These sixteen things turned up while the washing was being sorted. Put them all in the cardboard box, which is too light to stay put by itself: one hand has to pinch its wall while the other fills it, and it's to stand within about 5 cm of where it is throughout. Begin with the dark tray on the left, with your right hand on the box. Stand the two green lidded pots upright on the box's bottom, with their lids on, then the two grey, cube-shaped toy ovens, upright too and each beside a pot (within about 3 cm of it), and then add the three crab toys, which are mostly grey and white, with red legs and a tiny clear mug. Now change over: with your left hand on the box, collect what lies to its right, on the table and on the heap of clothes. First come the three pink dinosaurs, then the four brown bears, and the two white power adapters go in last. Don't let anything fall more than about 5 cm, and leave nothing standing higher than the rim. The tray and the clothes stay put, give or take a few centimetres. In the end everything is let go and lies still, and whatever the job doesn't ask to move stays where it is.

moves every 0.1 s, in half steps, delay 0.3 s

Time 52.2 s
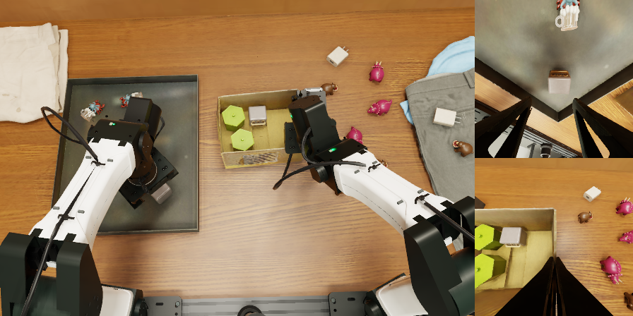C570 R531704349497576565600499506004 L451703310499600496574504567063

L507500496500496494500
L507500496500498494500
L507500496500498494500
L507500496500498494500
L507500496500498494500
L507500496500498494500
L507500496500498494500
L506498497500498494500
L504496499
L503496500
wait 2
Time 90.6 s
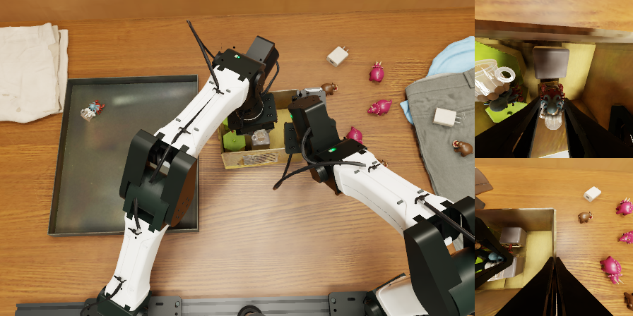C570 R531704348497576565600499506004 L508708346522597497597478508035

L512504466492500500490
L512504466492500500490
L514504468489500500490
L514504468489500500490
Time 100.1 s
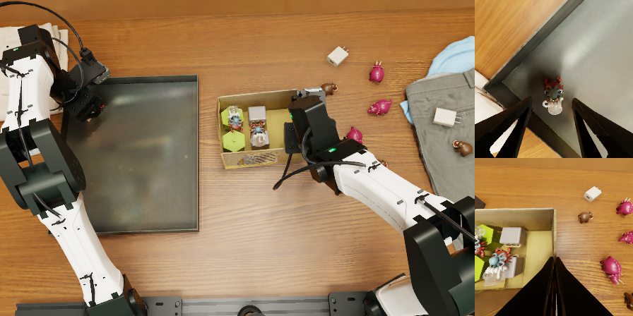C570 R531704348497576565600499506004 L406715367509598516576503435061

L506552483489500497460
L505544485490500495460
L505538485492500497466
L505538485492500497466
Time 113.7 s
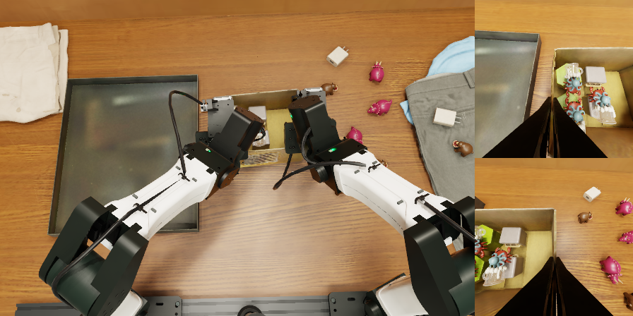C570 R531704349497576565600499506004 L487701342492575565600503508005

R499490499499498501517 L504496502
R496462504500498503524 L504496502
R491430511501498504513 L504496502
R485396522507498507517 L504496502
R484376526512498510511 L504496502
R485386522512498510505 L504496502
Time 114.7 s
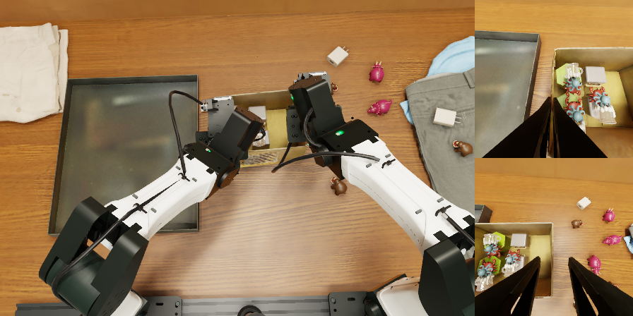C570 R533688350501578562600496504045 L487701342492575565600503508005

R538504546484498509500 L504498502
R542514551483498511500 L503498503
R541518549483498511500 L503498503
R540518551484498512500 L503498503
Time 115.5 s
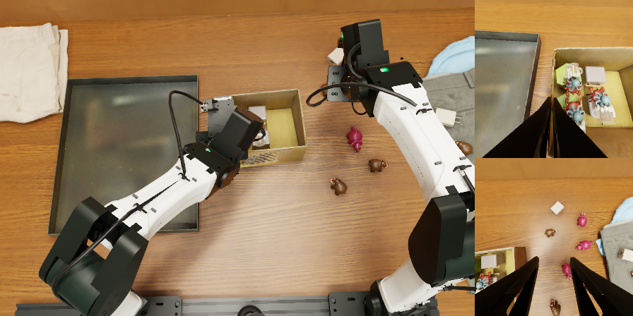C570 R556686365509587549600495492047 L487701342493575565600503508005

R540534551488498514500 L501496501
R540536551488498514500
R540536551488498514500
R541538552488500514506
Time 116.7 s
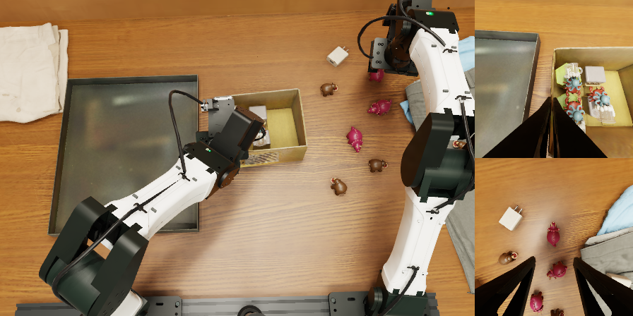C570 R582703384510595529598495483058 L487701342493576565600502508005

R494524514498500513500
R492520515501500513500
R491520514500498511500
R491522514498500513500
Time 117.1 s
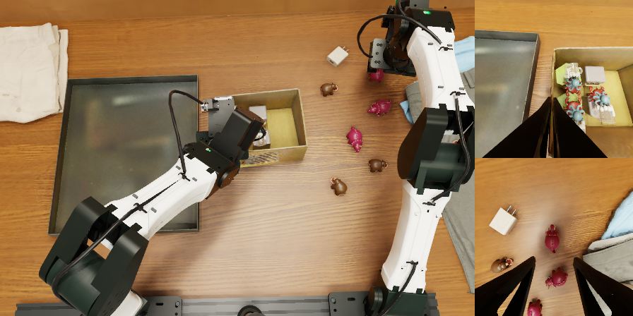C570 R584708386510596525598495482058 L487701342493576565600502508005

R490522512498500513500
R490518510501500513500
R488512508501498513500
R487508507501498513500
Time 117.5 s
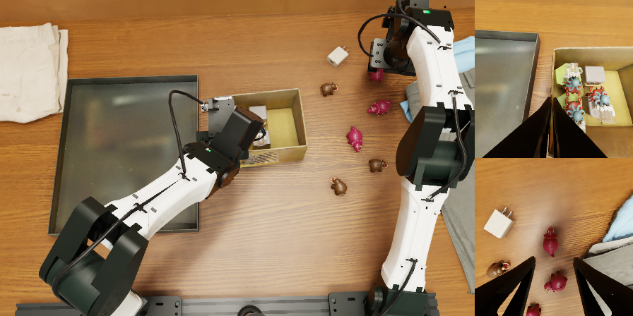C570 R585710387510597524598495482058 L487701342493576565600502508005

R486508508501498513500
R486508508501498513500
R484510507501498513500
R484512507501498513500
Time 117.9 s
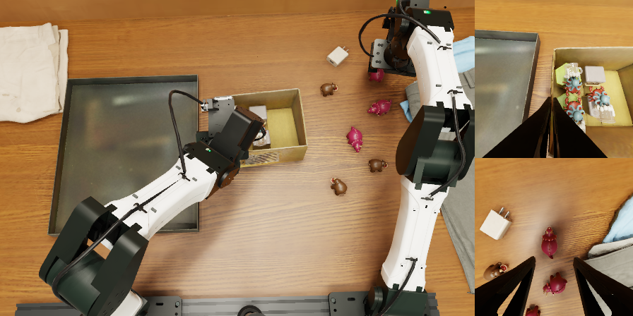C570 R585710387510597524598495482058 L487701342493576565600502508005

R484512507501498513500
R484512507501498513500
R484510507501498513500
R486512505501498513500
R487508507501498510500
R489506505501500510500
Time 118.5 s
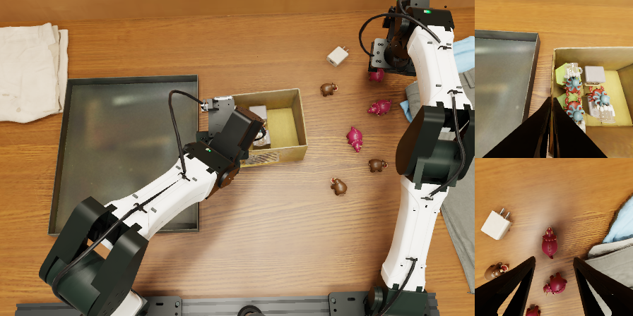C570 R585711387509597524598496482058 L487701342493576565600502508005

R490506507501500507500
R490506507501500507500
R490506507501500507500
R491504505501500507500
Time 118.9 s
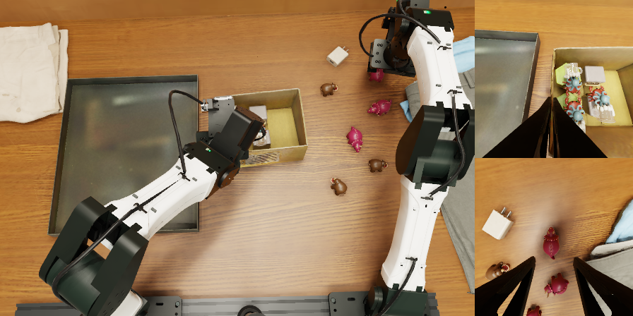C570 R585711387508597524598497482058 L487701342493576565600502508005

R490504504501500507500
R490504504501500507500
R491502503501500507500
R491502503501500507500
R493504504501500507500
R493502504
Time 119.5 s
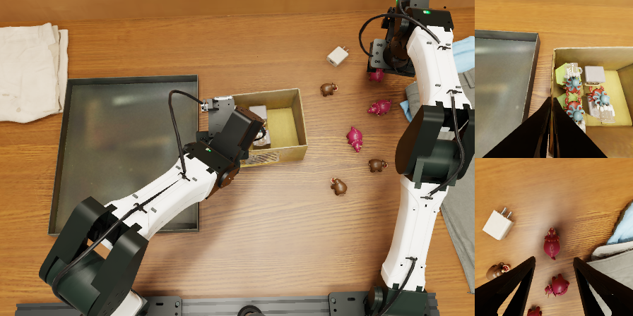C570 R584711388507597524598497482058 L487701342493576565600502508005

R493502504
R494504503
R494524505
R496544507
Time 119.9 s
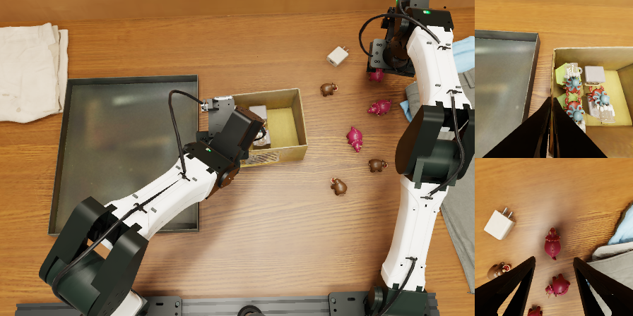C570 R584711388506597524598498482058 L487701342493576565600502508005

R496564504
R496578496493500507500
R495570494493500507500
R495558494494500505500
R493546496497500506500
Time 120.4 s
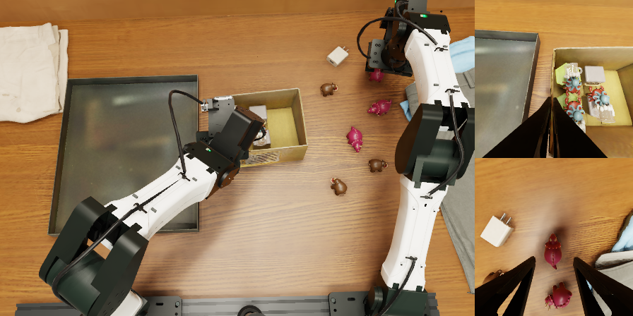C570 R584717390507596527598498482058 L487701342493576565600502508005

R493544496497500506500
R493544493496500504490
R493544490494500505490
R493536490494500505460
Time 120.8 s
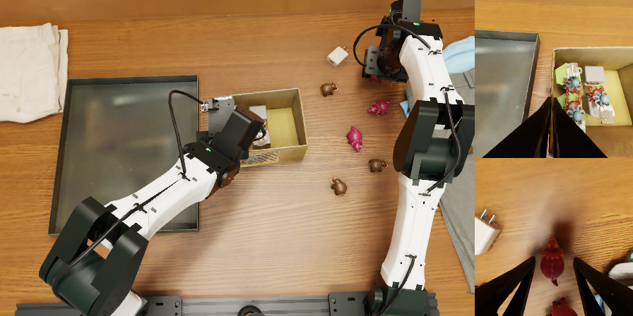C570 R585723391507596527598498482058 L487701342493576565600502508005

R493534487494500505460
R495534486493500504469
R493534484493500504469
R495534483493500504469
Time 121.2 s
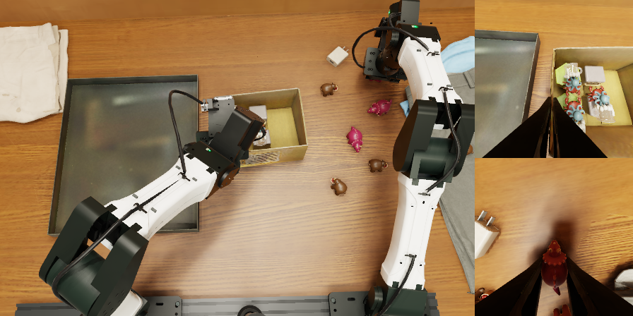C570 R584724392506596528598499482031 L487701342493576565600502508005

R492486477491498503490
R491438470490498504490
R463406461493494501490
R437376471507490499490
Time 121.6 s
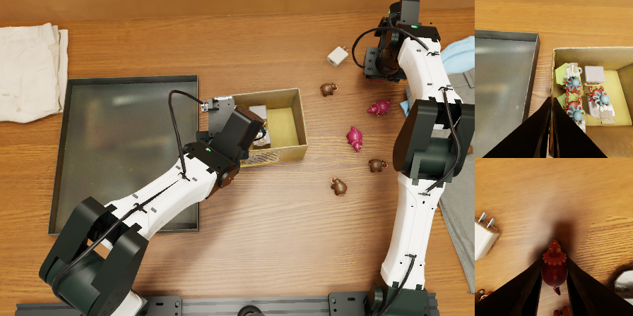C570 R584724392506596528598499482031 L487701342493576565600502508005

R423372477513490496490
R407384472513488496490
R408416466509490497490
R436448467503494497490
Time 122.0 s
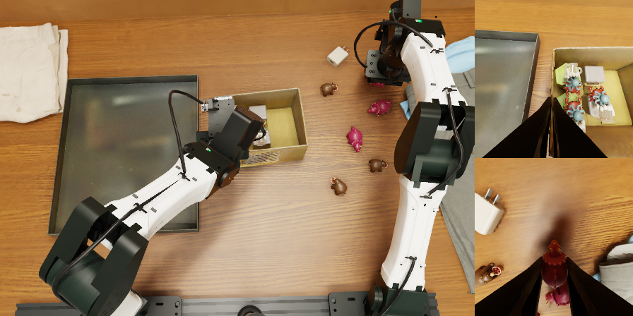C570 R581716384505598520599498484031 L487701342493576565600502508005

R442452467503496497490
R439444464503496497490
R425432458504494496490
R434432471509494497490
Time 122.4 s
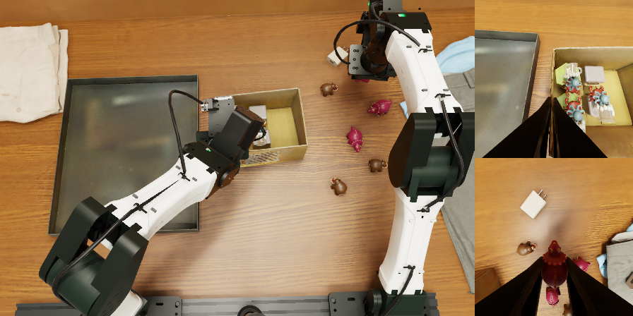C570 R568706380505597523600497491031 L487701342493576565600502508005

R434438468509496497490
R433446461506496497490
R425450453503496497490
R435454463504496499490
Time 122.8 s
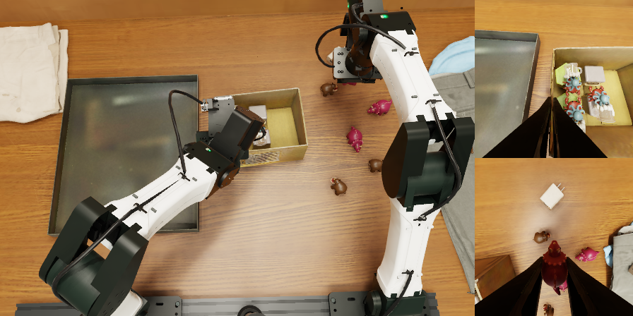C570 R558700375506597523600495495031 L487701342493576565600502508005

R435458463506496497490
R433466458506496497490
R422468450506496497490
R435468460506496497490
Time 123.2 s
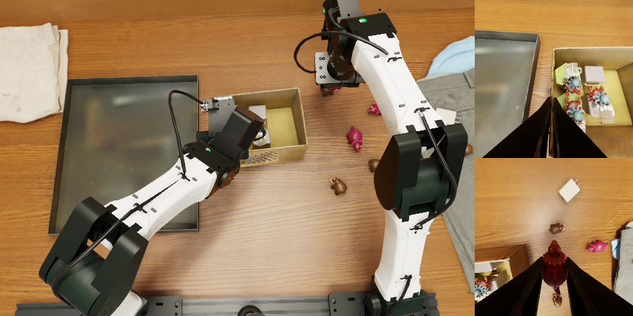C570 R548696370507597523600493499031 L487701342493576565600502508005

R436468461507498499490
R435472457506498497490
R425474450506496497490
R438474457506498500490
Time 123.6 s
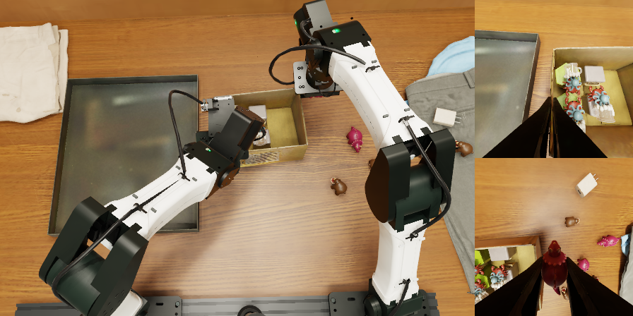C570 R537696364508597523600491503031 L487701342493576565600502508005

R447494462506498500490
R453514465506498497490
R458518470506498497490
R474532481
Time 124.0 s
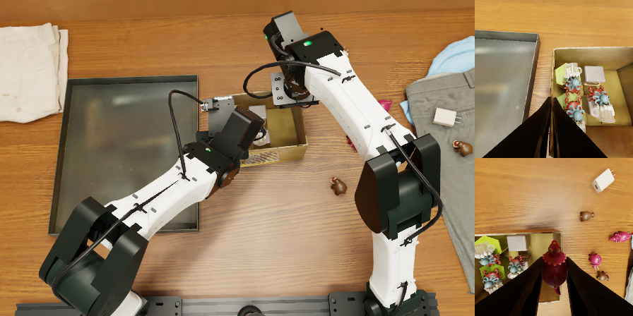C570 R526696358508597523599490506031 L487701342493576565600502508005

R494548497506502500490
R508560500
R509546497
R507548496
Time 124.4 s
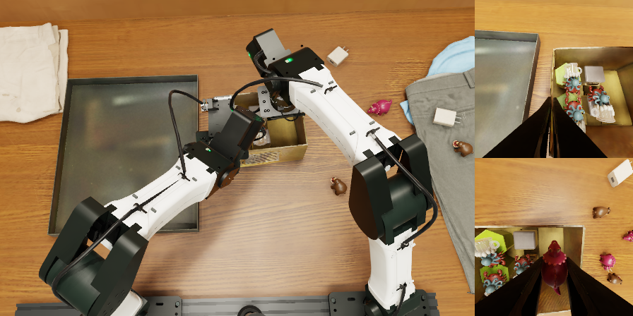C570 R521704356509596525599489508031 L487701342493575565600502508005

R510550499
R511554498
R513550496
R511542498
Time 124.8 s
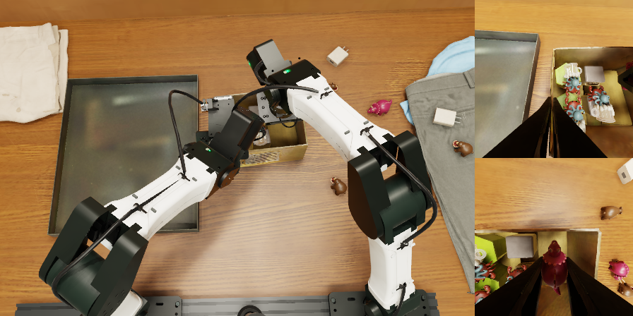C570 R521710357508596528599490508031 L487701342493575565600502508005

R510534496
R510530496
R510530496
R509530497
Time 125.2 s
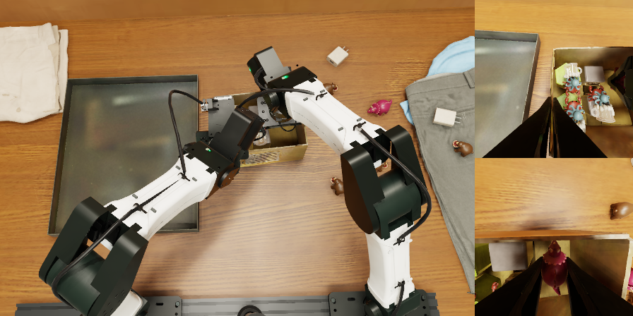C570 R521716358508596527599490507031 L487701342493575565600502508005

R509530495
R510526493
R509520492
R509514495
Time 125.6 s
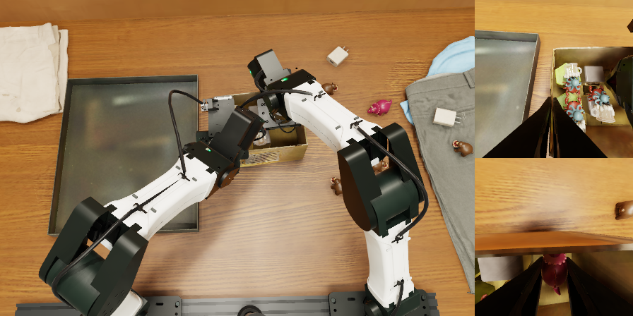C570 R521719358508596527599490507031 L487701342493575565600502508005

R509514495
R509514495
R509514495
R507514493
R507514493
R507514493
R507514493
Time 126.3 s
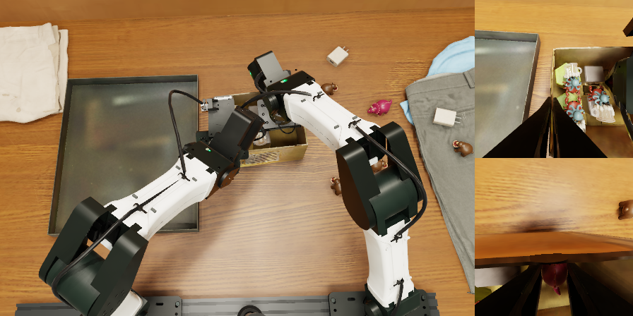C570 R522720358508596527599489507031 L487701342493575565600502508005

R504510493
R504508493
R503506497497500500514
R503502497497500500509
R503502497497500500507
R506504497
R503476494
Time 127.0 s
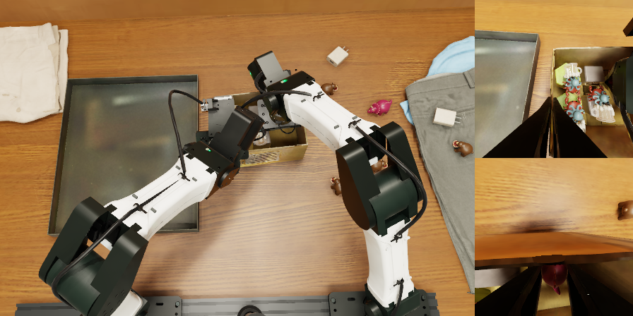C570 R521720358508596527599490507041 L487701342494575565600502508005

R502448490
R500406492
R496370498507500502500
R494338505513500505500
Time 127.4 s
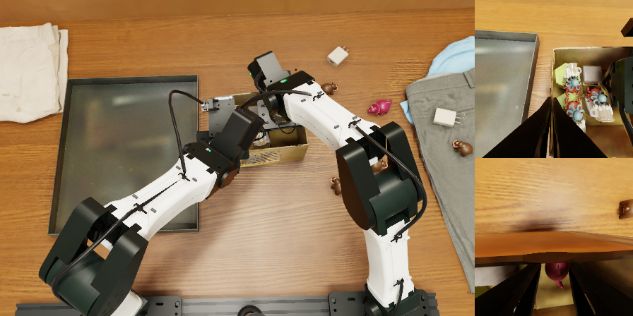C570 R522719356510597523599488508040 L488701342494576565600501507005

R495318510518500508500
R493360513520500509500
R520404503515500510500
R551440487505500509500
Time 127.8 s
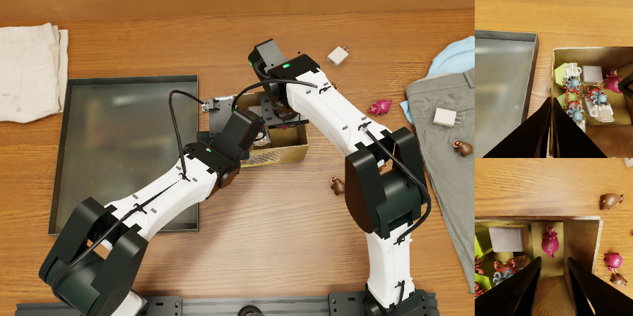C570 R524703354512597519599486508040 L487701342494576565600502508005

R570450475500500508500
R573460470498498510500
R569468465497494511500
R568478464498492513500
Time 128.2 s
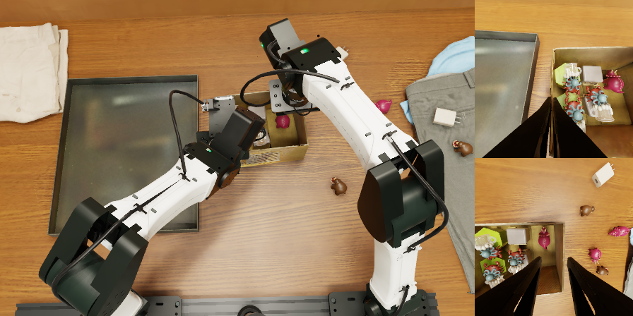C570 R531694354510597522599488505040 L487701342494575565600502508005

R565490469498492513507
R562498469501492513507
R559504469501492513500
R556512469500492511509
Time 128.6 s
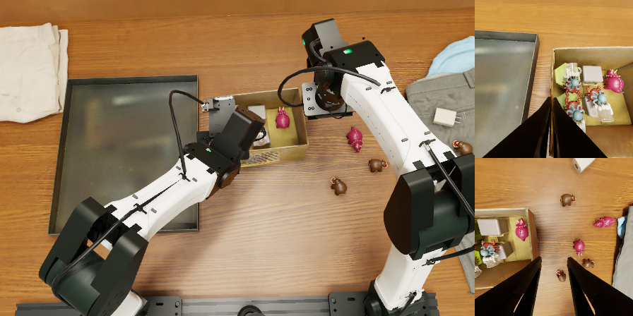C570 R546694350508598518599491504043 L487701342494575565600502508005

R552518473500490511509
R545520477501490510500
R526510481501490510500
R510508490504492510500
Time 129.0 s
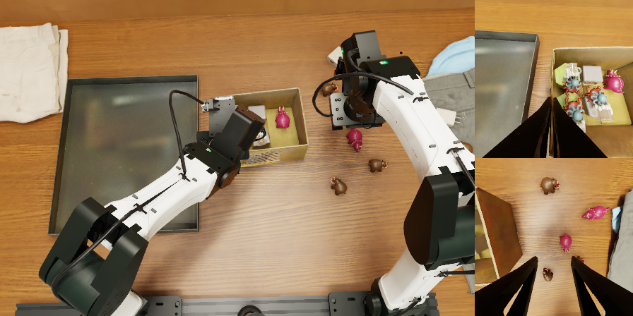C570 R558700346506599515600493504055 L487701342494575565600502508005

R499508499507492510500
R499510499505494509500
R497510497503496509500
R496508498503496509500
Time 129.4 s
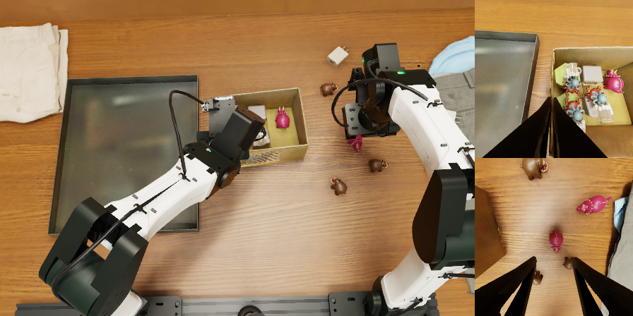C570 R564706344504599514600495506055 L487701342494575565600502508005

R496510498501496507500
R494512497501496507500
R494514497498498507500
R493516496498498507500
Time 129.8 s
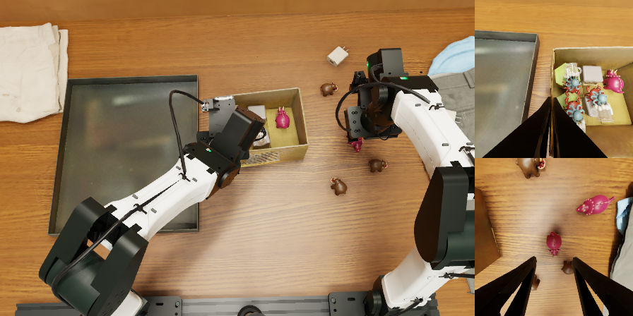C570 R565708344503599515600496507055 L487701342494575565600502508005

R493516496498498507500
R492510497498498507500
R490504495498498507500
R489502497500498506500
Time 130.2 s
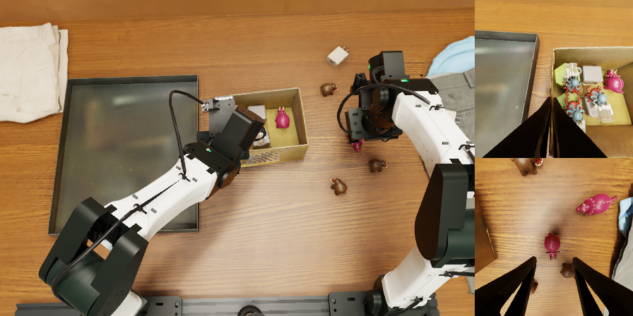C570 R566710344502599515600497507055 L487701342494575565600502508005

R489500497501498507500
R490500498501498507500
R489498497500498506500
R490498498500498506500
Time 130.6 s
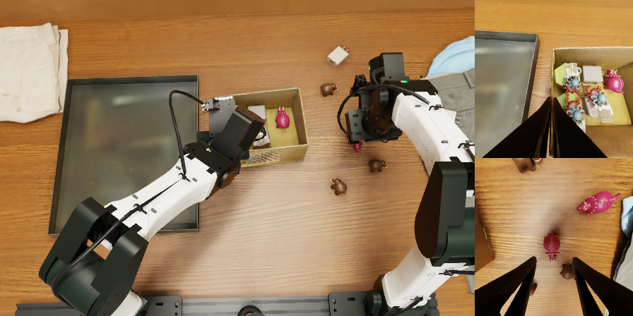C570 R566711344502599515600497507055 L487701342494575565600502508005

R489496500500498506500
R489498500500498506500
R489496500500498506500
R489496500500498506500
R489496500501498507500
R489496500501498507500
R489496500501498507500
R490496498500498506500
R490496498
R490496498
R492496500
R492496500
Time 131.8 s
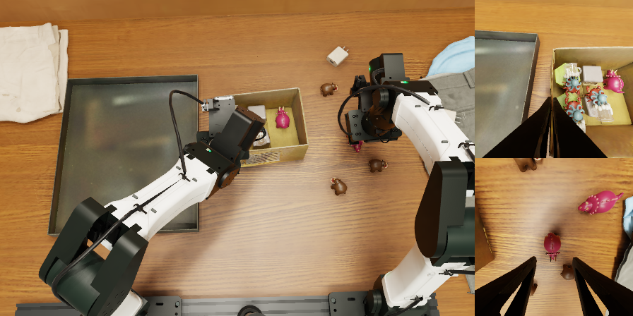C570 R566712344501599515600498508055 L487701342494575565600502508005

R492496500
R492496500
R492496500
R493496498
R494496500
R497496500
R497496500
R497496500
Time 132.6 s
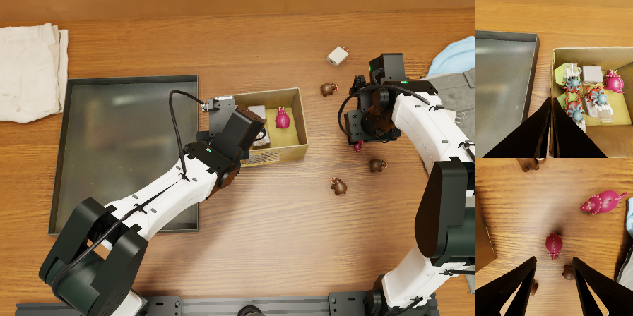C570 R565712344500599514600499508055 L487701342494575565600502508005

R497516503501494501500
R497536506501488501500
R496554504500482500500
R499566496494480500500
R500556494496486498500
